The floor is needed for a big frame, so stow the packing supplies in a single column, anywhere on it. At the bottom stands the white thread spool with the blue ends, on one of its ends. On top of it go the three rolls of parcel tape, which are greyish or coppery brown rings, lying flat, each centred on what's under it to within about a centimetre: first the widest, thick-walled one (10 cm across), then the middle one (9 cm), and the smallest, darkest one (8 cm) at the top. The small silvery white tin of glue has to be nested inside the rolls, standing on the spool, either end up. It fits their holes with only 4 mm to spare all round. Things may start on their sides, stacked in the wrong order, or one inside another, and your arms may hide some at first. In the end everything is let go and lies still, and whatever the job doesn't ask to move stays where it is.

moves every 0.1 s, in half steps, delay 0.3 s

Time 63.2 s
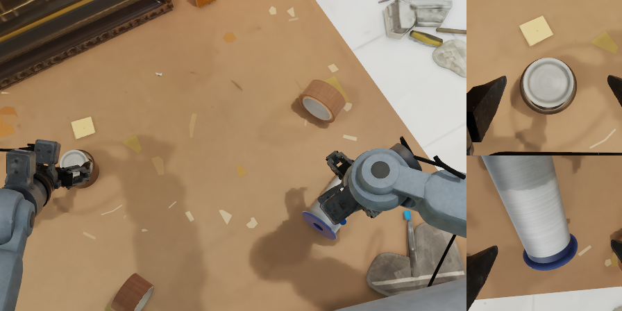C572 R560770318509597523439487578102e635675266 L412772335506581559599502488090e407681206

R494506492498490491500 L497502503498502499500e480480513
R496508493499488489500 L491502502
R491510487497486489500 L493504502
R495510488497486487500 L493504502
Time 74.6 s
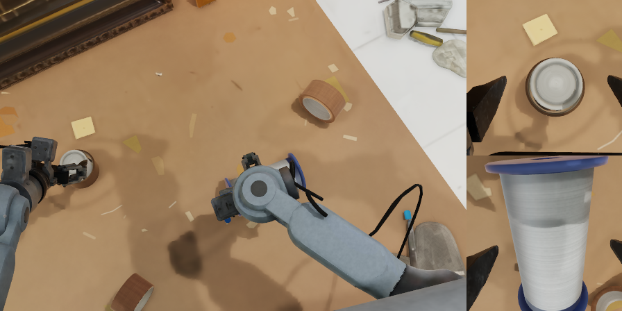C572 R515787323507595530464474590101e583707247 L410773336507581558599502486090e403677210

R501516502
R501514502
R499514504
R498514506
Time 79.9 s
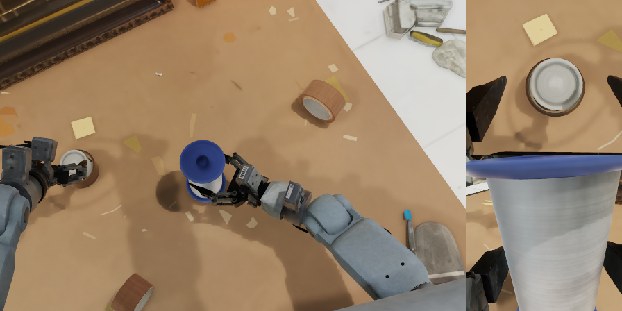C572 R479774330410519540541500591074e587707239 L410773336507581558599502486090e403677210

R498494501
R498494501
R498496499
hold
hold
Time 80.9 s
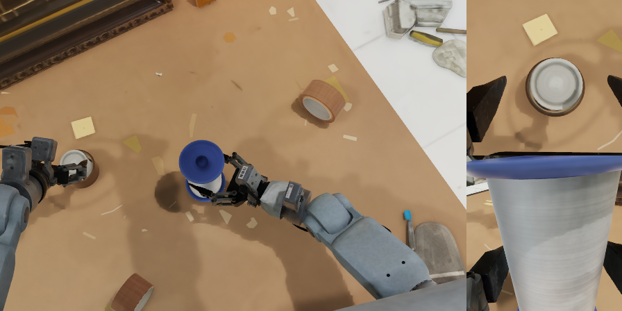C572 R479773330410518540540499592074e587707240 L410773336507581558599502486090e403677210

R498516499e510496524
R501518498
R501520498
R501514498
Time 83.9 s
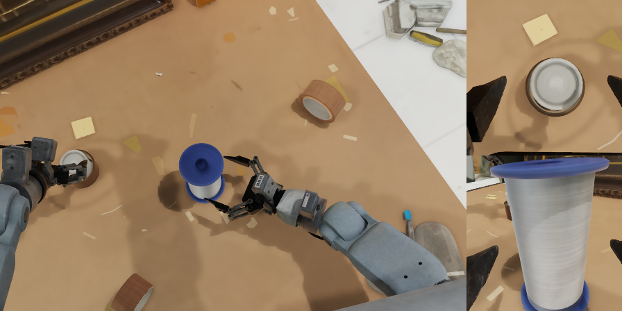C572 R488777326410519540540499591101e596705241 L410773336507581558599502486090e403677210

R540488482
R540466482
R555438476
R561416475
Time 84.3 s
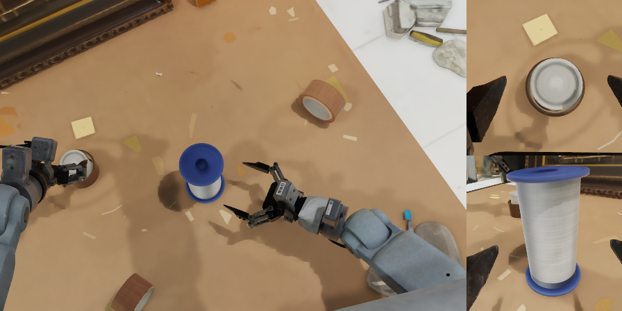C572 R498774322410519540540499591101e606701235 L410773336507581558599502486090e403677210

R543400479
R518430488
R504472495
hold
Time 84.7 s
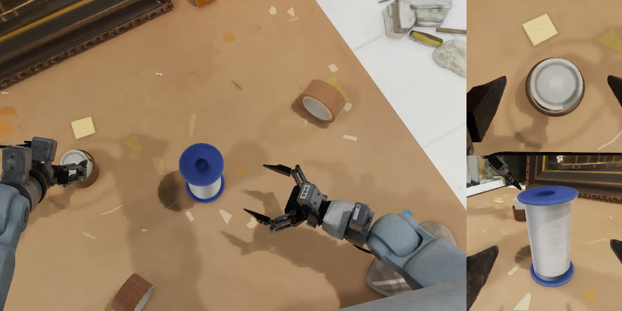C572 R509762318410519540541500591101e617695229 L410773336507581558599502486090e403677210

hold
hold
R513504512504494485460
R523508523508490471460
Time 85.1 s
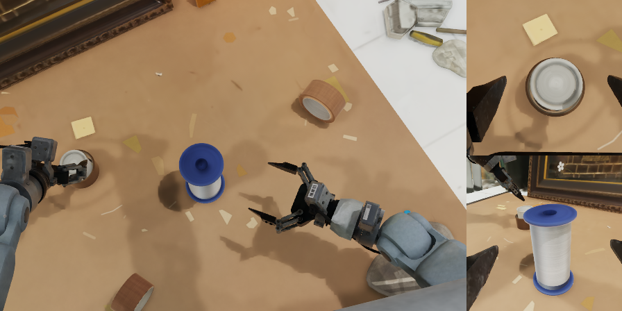C572 R510756316410518540540499592101e622692227 L410773336507581558599502486090e403677210

R524502534511488468460
R521502529511486468470
R522506527511486468482
R518508524509486467491
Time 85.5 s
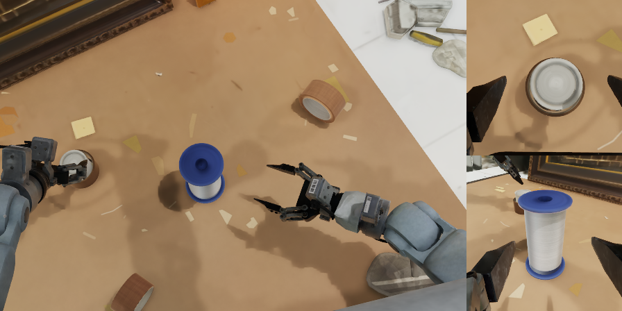C572 R513759319412530536535491593067e626689230 L410773336507581558599502486090e403677210

R516512523509486467500
R518510526511486470500
R518512524511486470500
R518514524509488467500
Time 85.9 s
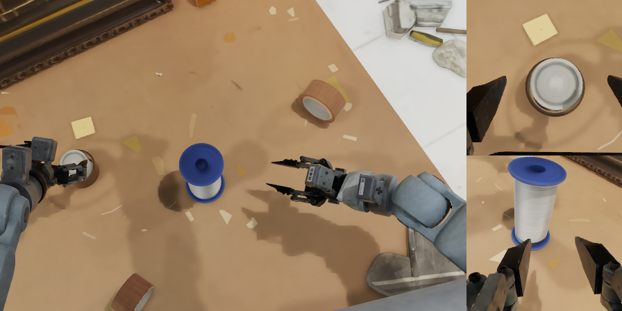C572 R519762324419550530522478595043e631686237 L410773336507581558599502486090e403677210

R516514523509488467500
R516514523509486467500
R518514524509486467500
R516514523509486467500
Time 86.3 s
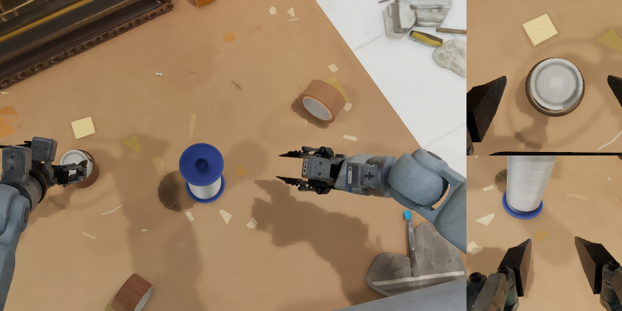C572 R524766329431567527507468595043e632684245 L410773336507581558599502486090e403677210

R516516523509486467500
R516516523509486467500
R514516523509486467500
R512518522509486469500
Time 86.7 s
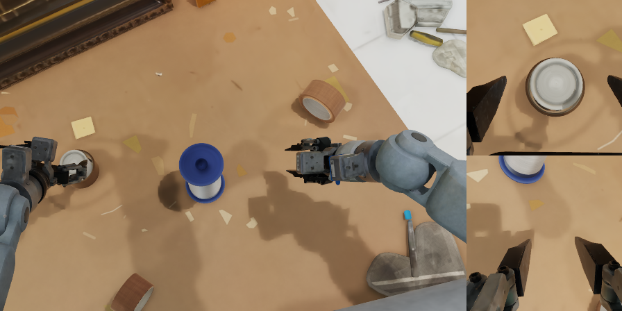C572 R529770333447581526489463592043e631683254 L410773336507581558599502486090e403677210

R514520523509486469500
R519522522509488467500
R519522522509488467500
R517522519507486467500
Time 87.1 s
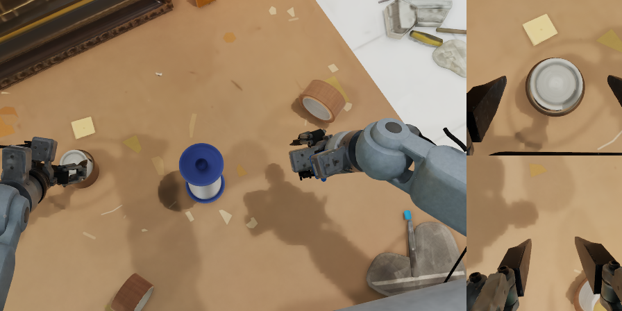C572 R533774338465590528470462587043e628683263 L410773336507581558599502486090e403677210

R519522522507486467500
R518522524507486467500e458518526
R521524522508488465500e455522521
R519524520507488467500
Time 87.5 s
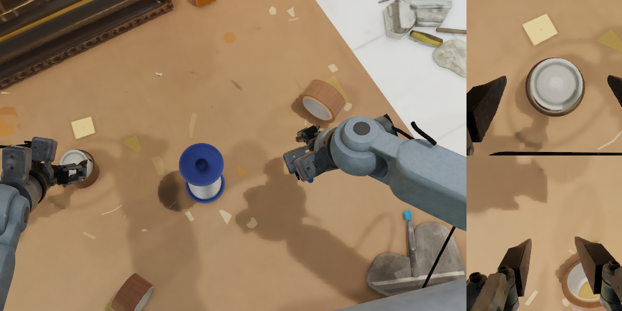C572 R538779342486594531453466581043e622684271 L410773336507581558599502486090e403677210

R521522522509488467500
R523522523510488465500
R521524520508486465500e450518515
R521522520507488467500e450520509
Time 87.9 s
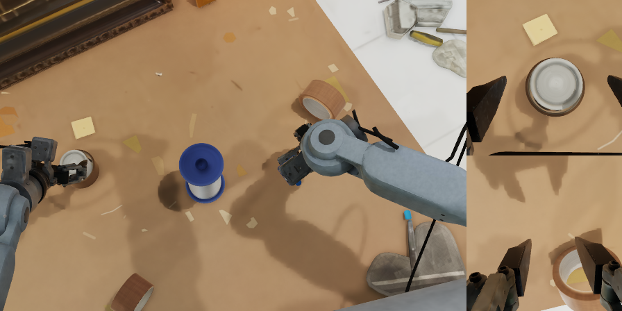C572 R542783347506593537438474574043e614687276 L410773336507581558599502486090e403677210

R514518508503494482500
R514516508503494482500
R518512517504492478500
R511512513503492480500
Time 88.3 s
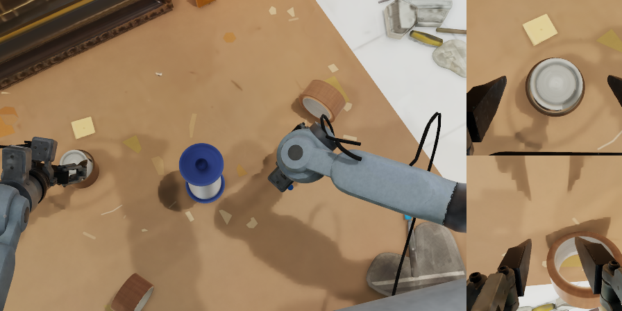C572 R546787351523587544428485567043e605689280 L410773336507581558599502486090e403677210

R511508511504496487500e477514494
R509508507503496488500e478516488
R510512503501498488500
R511510505502496486500
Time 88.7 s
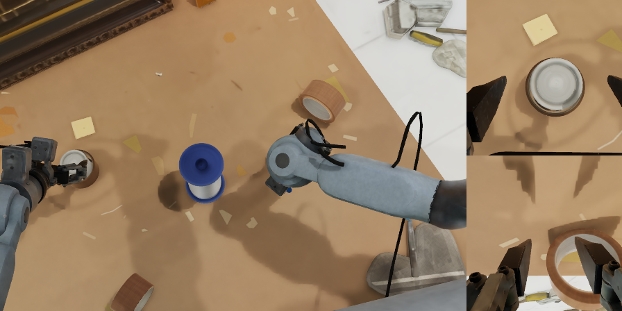C572 R549789354532582548423492563043e600690282 L410773336507581558599502486090e403677210

R512508510502494486500
R508506508503496488500
R505502505e490508493
Re496506493
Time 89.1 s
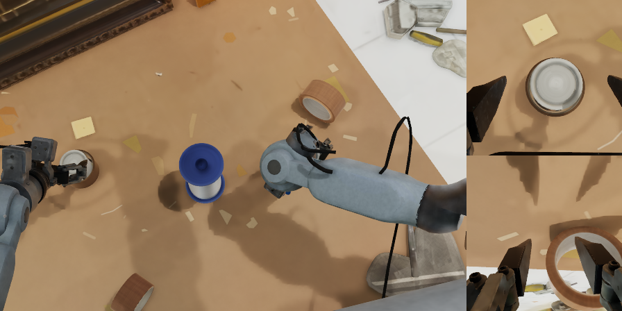C572 R551791355537578551421498561043e597692281 L410773336507581558599502486090e403677210

R503504497
hold
hold
hold
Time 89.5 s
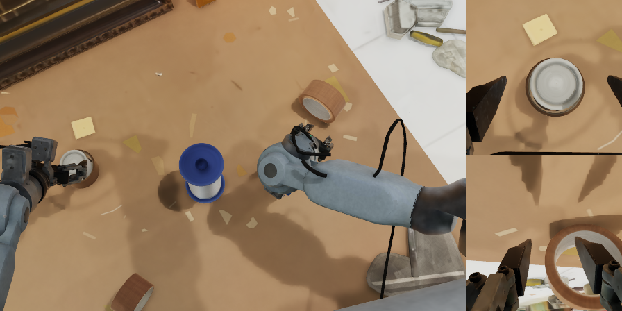C572 R552791356539576552420500560043e595693281 L410773336507581558599502486090e403677210

hold
R512502516
R523504529
R528500533
R525498528
R519500522
R517500521
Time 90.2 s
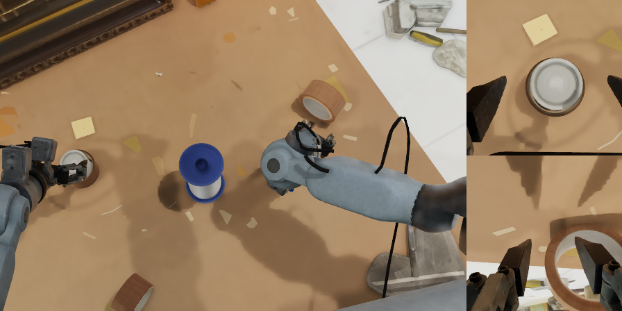C572 R554792359539576552420500560043e595693281 L410773336507581558599502486090e403677210

R514500518
R512500516
R512500516
R515498514
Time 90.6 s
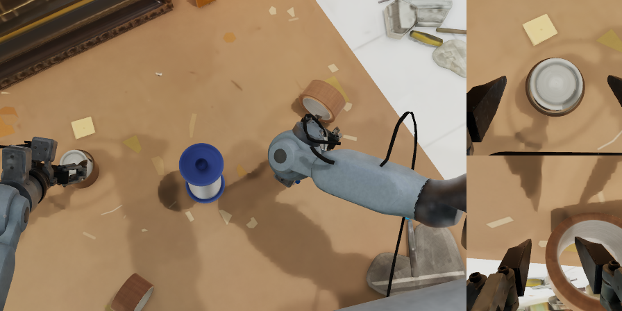C572 R557793363539576552420500560043e596692282 L410773336507581558599502486090e403677210

R514498516
R509498511
R505498505
hold
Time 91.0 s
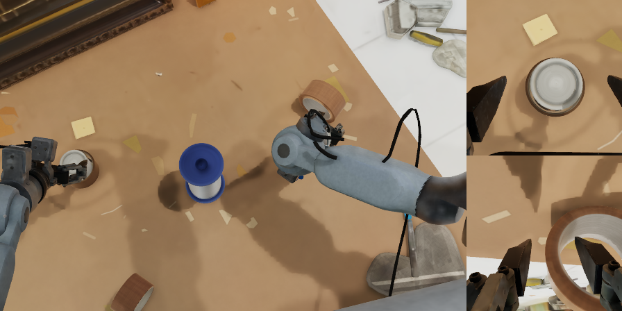C572 R559793365539576552420500560043e596691283 L410773336507581558599502486090e403677210

hold
hold
hold
hold
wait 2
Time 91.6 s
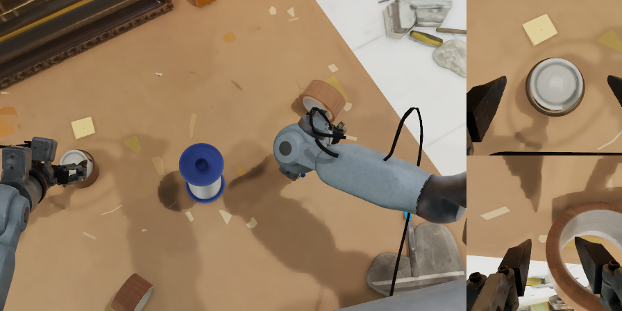C572 R560793366540576552420501560043e596691283 L410773336507581558599502486090e403677210

R500500500500500500460
R500500500500500500460
R500500500500500500470
R500500500500500500484
R500500500500500500484
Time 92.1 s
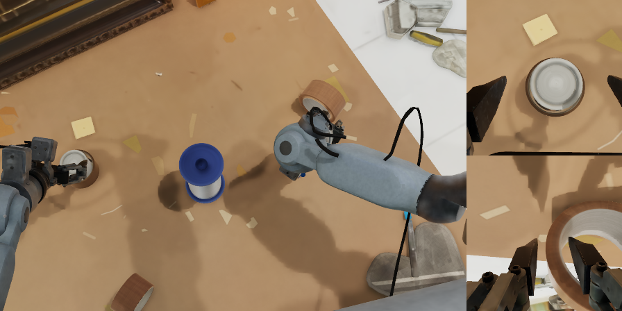C572 R560793366540576552420500560024e596691283 L410773336507581558599502486090e403677210

R500500500500500500484
R494470498492502506490
R491442495486504513490
R471420500483504522490
R455422490480504528490
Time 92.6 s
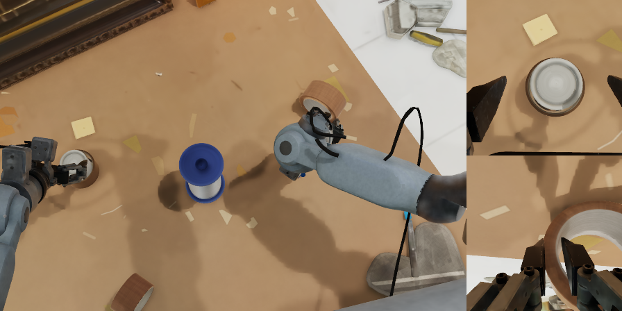C572 R560792365539577550420501560017e597690283 L410773336507581558599502486090e403677210

R446426487477504529490
R443432482477504529490
R441434481478506527490
R439440479476506527490e506472529
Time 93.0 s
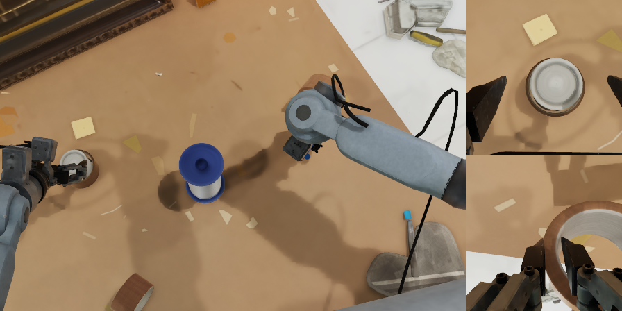C572 R555779362528589536423499563017e605686286 L410773336507581558599502486090e403677210

R435444480476506527490e505470533
R443446482478504525490
R440454477478504525490
R442460476479506523490
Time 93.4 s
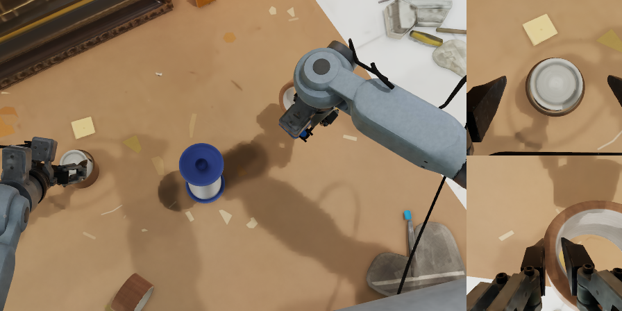C572 R542767356510598517426496567017e606682289 L410773336507581558599502486090e403677210

R457474484485504517490e505470528
R459476484485504517490e508464531
R459472482481504517490
R463480485486502515490
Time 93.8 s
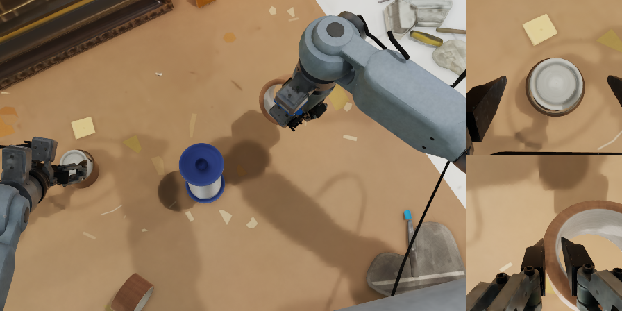C572 R530758351492600501429494570017e605680293 L410773336507581558599502486090e403677210

R459482482486502515490e497482518
R445476472480504521490e496478522
R464482486486504515490
R463486483484504514490
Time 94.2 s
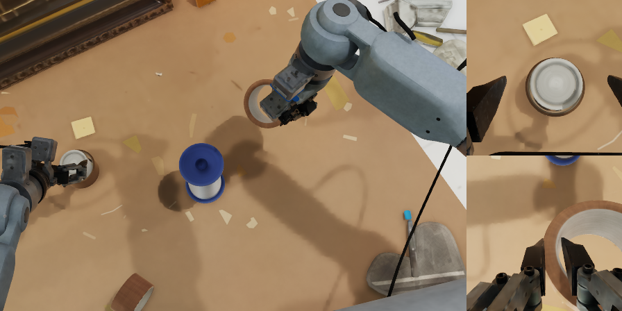C572 R521753347480597489432494573017e605676296 L410773336507581558599502486090e403677210

R444482472478504519490e487490515
R456486479485504517490e495482517
R463492483486502513490
R449488473478504519490
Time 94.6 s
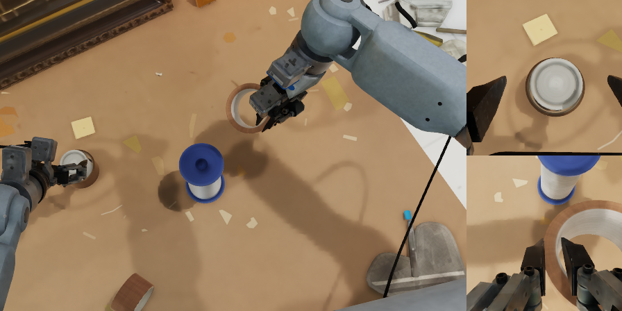C572 R511748342466591477435495575017e604674299 L410773336507581558599502486090e403677210

R455490477483504516490
R464498482486504513490e493492510
R458496478486504515490e490488512
R469502483489502509490
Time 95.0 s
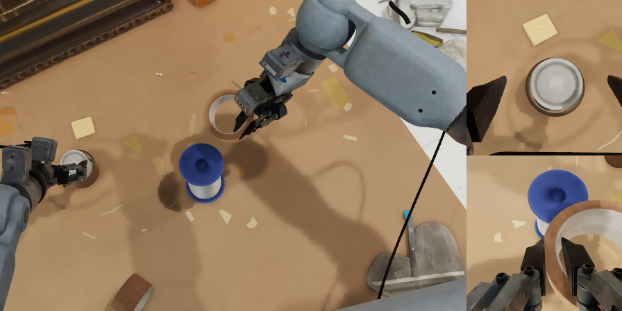C572 R501745337454583467437496578017e601673301 L410773336507581558599502486090e403677210

R471504484489502509490
R473504484489502509490
R478504488492502508490e492494508
R482502491492500506490e494488513
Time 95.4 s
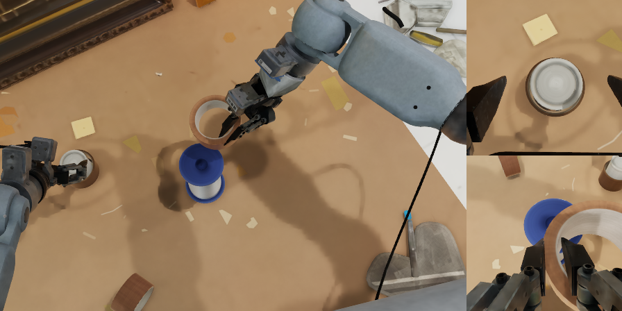C572 R493744334446574461439497579017e599673302 L410773336507581558599502486090e403677210

R497506495
R495506496498500501490
R488504492497500503490
R484506489495502505490e494494507
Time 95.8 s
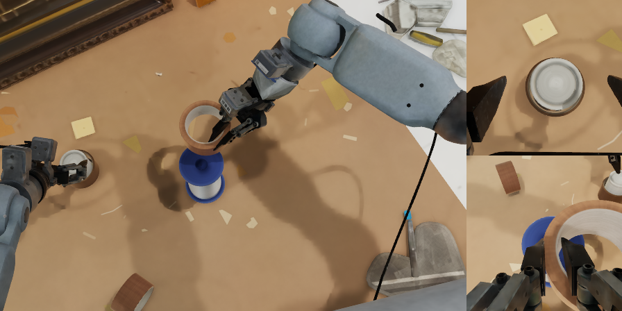C572 R489744332441569457440498580017e597673303 L410773336507581558599502486090e403677210

R484506489495502505490e495492509
R495508495
R499504498
hold
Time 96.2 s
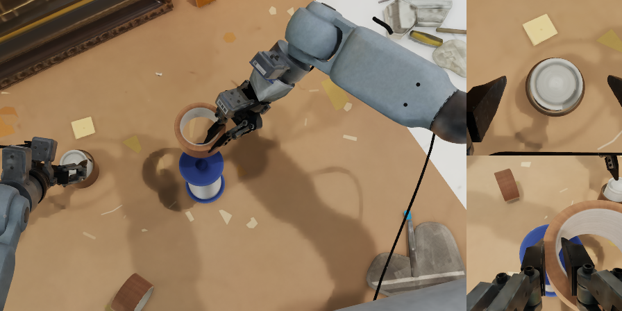C572 R486744330439566456441499581017e596672304 L410773336507581558599502486090e403677210

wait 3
R499506483 L501514502
R500510469 L501530502
R504512457 L506536502
R502512457 L502534501
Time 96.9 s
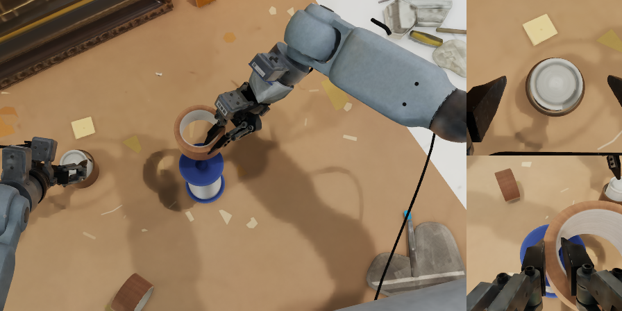C572 R486745330439565456441499581016e596672304 L409774337506581558599502486090e404677210

R502506471 L501520502e498498516
R503506474 L501518502e496496515
R502508478e513494499 L499518504
R502508478e510494501 L500516500
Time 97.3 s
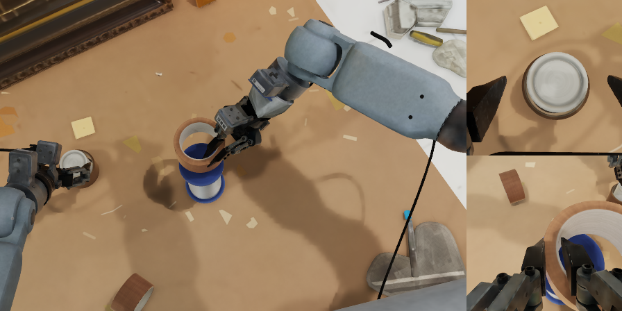C572 R486747323439565456441499581016e600673301 L410780337507581558599501486090e405680212

R504508487 L502514501
R502506492 L501514502
R502508492 L503514503
R502512492 L503512503
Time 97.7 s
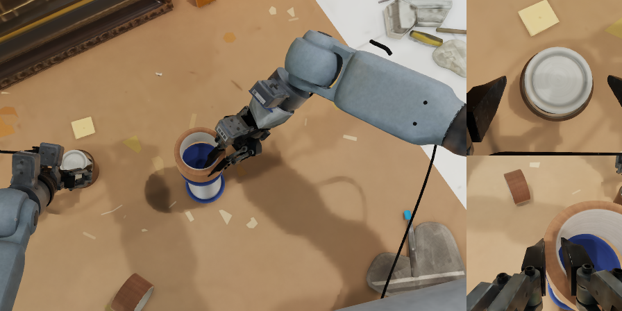C572 R486748319439565456441499581016e602673301 L410783337506581558599502486090e405680214

R501514496 L503510503
R501516496 L503512503e497496512
R501512498 L501508502e495494511
R501506498
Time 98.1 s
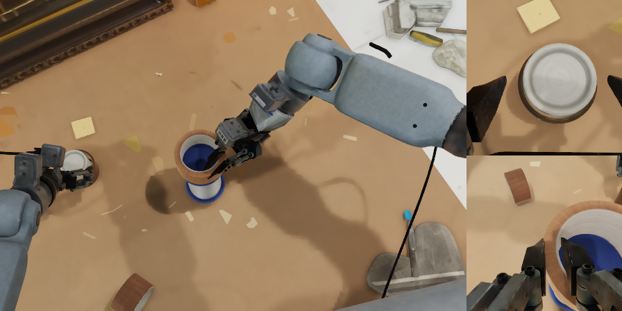C572 R486750319439565456441499581016e602673300 L410786337506581558599502486090e406680215

hold
hold
hold
hold
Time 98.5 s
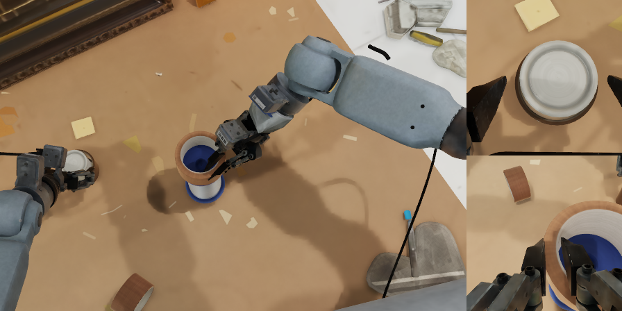C572 R486751319439565456441499581016e601674300 L410787337507581558599502486090e406680217

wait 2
R501502498498500501527 L500500500498500499460
R501502498498500501527 L500500500498500499460
R502502501500500500522 L502500499500502500460
R499498502500500500507 L501500498500502500460
L501502498500500500460
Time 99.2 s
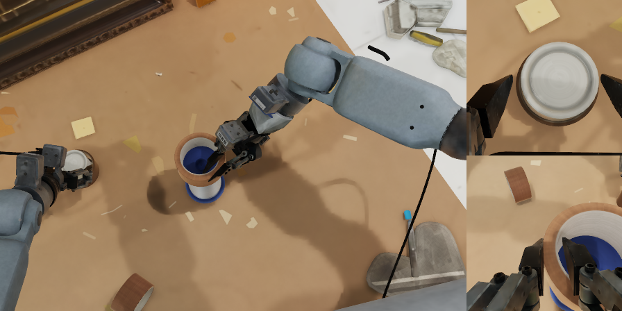C572 R486752318439565455441500580027e601674300 L410787338507582558599502486070e406680217

L501502498500500500460
hold
hold
R500480500 L501482498
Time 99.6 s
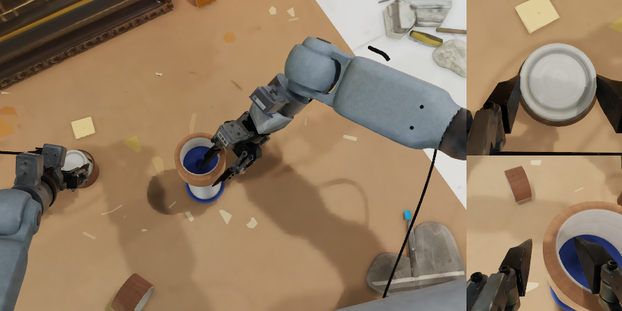C572 R486752318439565455441500580041e601674300 L410787338507581558599502486061e405679217

R500462500 L501462498
R501452502 L500446506
R504454501 L504444509
R506458502 L504448507
R507458504 L502448507
R514468508502502501500 L515438506502502501490
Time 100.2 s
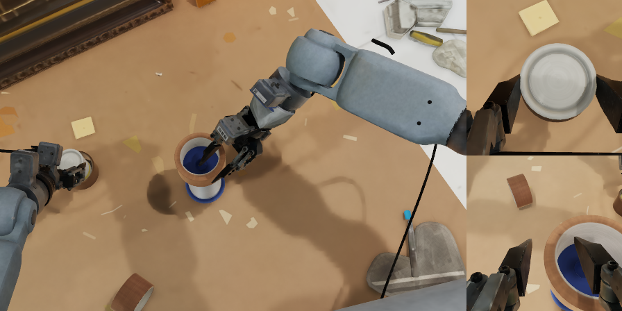C572 R486745318439565455441500581042e603672301 L410780337507582557599502486061e403677214

R522480512502504501500 L530430504502506501490e471462492
R518490509 L531442507502506499490e473464499
R522494512501504498500 L534446505502506501490
R529494514501506498500 L545444502500506500490
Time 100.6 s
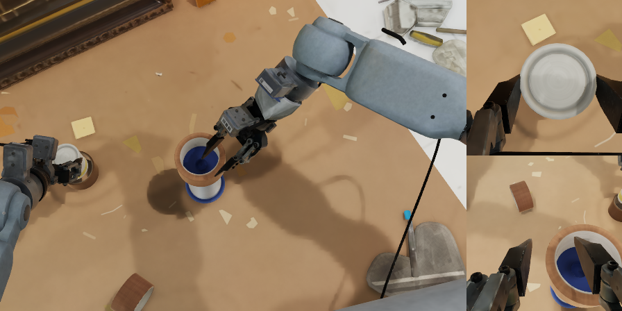C572 R489737320438565456442499581042e607669301 L411770336507582557599502485061e400673212

R536494520500506500500 L555436505502508499490
R520498510e518484501 L534456505e482472505
R524502511501504498500e518484501 L534460503502504501490e481470507
R536504518501506498500 L543454502501506502490
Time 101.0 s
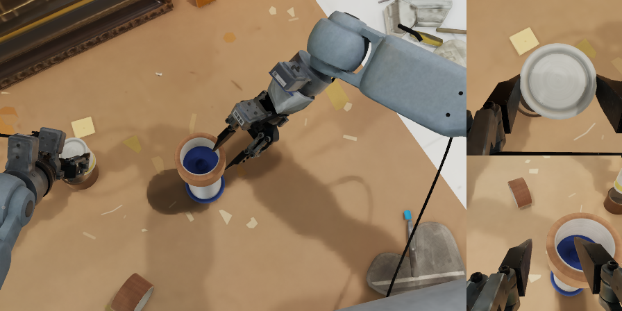C572 R494736323437565458444499583042e611668300 L419760336509582556598502482061e396667211

R543500524501508498500 L565440506502508499490
R527502514 L541458503
R527502514500504500500 L540458507502506499490e486474515
R535500516500506500500 L547454503e483468518
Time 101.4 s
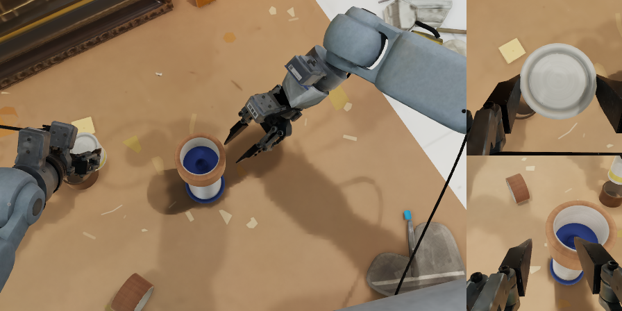C572 R499736326436566460447499585042e615665299 L427752335511582556598502479061e393663211

R547502526501508498500 L561444505504508501490
R529502514 L547462503502508501490
R525502513501504498500 L543466502502506501490
R531502515500506500500 L553460502e492482521
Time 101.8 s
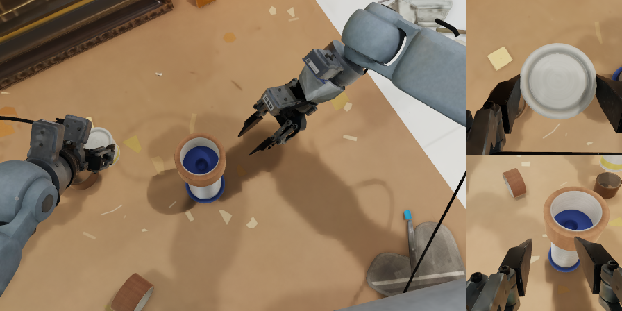C572 R506735330434566463451499587042e619663298 L435744335513582555597501476061e392659213

R538502521500508500500 L572452501502508499490e489472532
R527504514 L545464502502508499490
R523502513 L543470502502506499490
R527502514501504498500e513484499 L554468501
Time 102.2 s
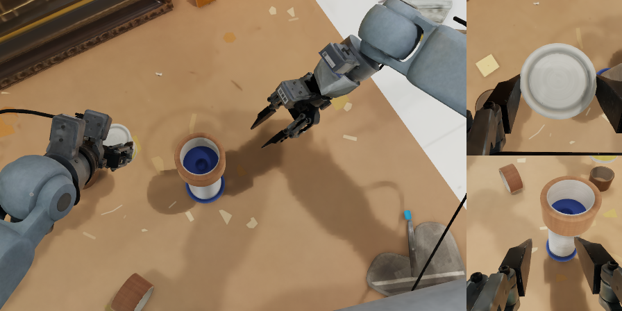C572 R512735333433566466454499589042e622662296 L446738334514582555596501473061e391658216

R534502520501508498500e518482497 L575458500502508501490e496478545
R524502511 L549470501502508501490e492474535
R521502508 L549474503502506501490
R524502511501504498500 L558476500502504501490
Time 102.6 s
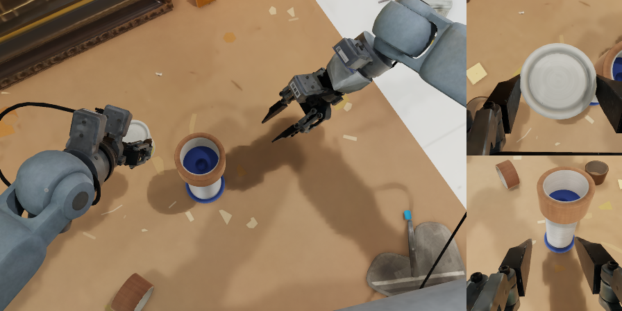C572 R517735336432566468457499590042e625660295 L456733334516582554595501470061e390656221

R529502516501506498500 L573472500502508499490
R525502515 L563480499502508499490e507494541
R523502513498504499500 L554486501
R520502510 L546490498500504500490
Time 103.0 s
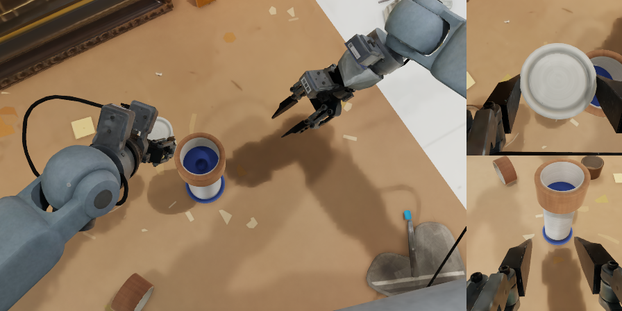C572 R521735338432567470459499591042e627658294 L466728334518582554594502466061e391654228

R518502509 L540496499
R517502507501502498500 L531498502502504501490e501480534
R516502509 L527502499e497470534
R512500508500504500500 L518500503
